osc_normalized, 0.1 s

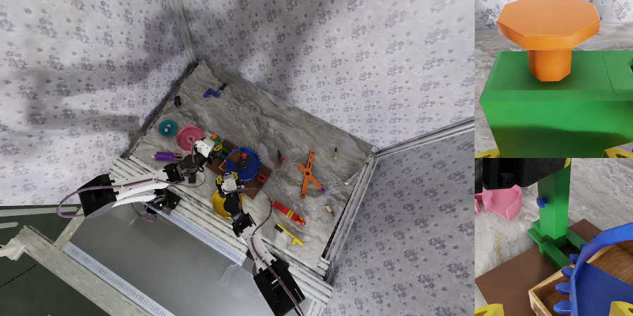R 235 52 120, 65 69 -33, 73 -69 0, 49. L 338 169 156, 96 -10 -27, -10 -99 1, 42. Camera 168 -44 942, 20 11 -97, 50 -87 0

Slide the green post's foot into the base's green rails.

[0.000, 0.000, 0.000, 0.000, 0.000, 0.000, -0.06, -0.011, 0.003, 0.005, 0.000, 0.000, 0.000, 0.12]
